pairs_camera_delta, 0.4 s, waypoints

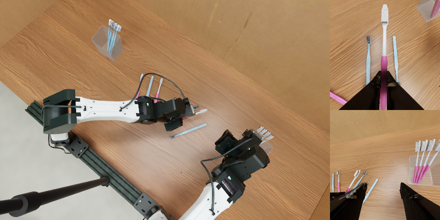R 243 99 742, 26 -46 85, 78 62 10, 54. L 64 36 867, 54 14 83, 29 89 -34, 11. Camera 946, 1 -26 -97

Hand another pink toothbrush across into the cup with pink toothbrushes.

R: position x=-95 y=-66 z=-26 rotation rx=+4.3 ry=-12.9 rz=-1.1 grip=+1 | L: position x=-42 y=-49 z=-54 rotation rx=-6.9 ry=+21.0 rz=+2.5 grip=-11
